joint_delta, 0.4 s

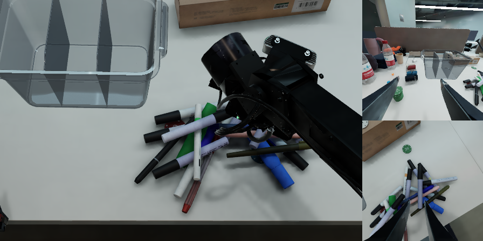R joints 34 106 86 -53 26 58, 383 -138 111, 43 -23 -88, -46 -89 1, 32. L joints -1 2 1 3 0 0, 250 300 178, 100 -1 -1, -1 -100 0, 88. Camera 0 1 847, 44 -1 -90, 2 -100 2

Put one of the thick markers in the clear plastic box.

R499504477526503500499
